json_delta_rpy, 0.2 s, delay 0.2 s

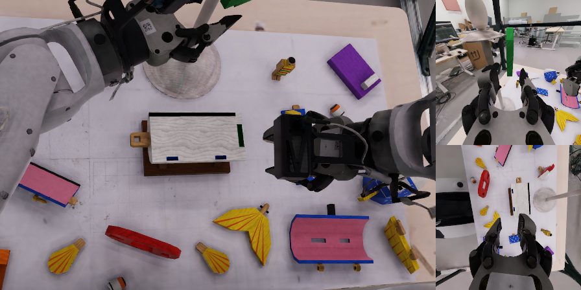R 305 -63 233, 11 58 -81, 99 -6 10, 36. L 473 20 323, 44 -90 6, -90 -44 -4, 39. Camera 147 199 852, 26 -28 -92, -8 -96 27

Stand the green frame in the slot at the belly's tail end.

{"right": {"grip": 0.29}, "left": {"position": {"x": 4.1, "y": -6.7, "z": 1.2}, "rotation": {"roll": 2.7, "pitch": 1.0, "yaw": -0.2}}}
